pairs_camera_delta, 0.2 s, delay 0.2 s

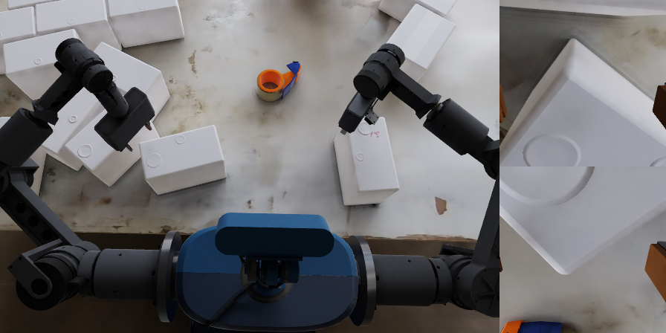R 282 -126 1036, -2 33 94, -57 77 -28, 68. L -296 -78 991, -1 31 95, 60 -76 26, 68. Camera 1100, 1 -33 -94

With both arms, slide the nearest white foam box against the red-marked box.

R: position x=-1 y=-3 z=-3 rotation rx=+0.2 ry=-0.1 rz=-0.4 grip=+1 | L: position x=+1 y=+1 z=+2 rotation rx=-0.5 ry=+0.0 rz=+0.1
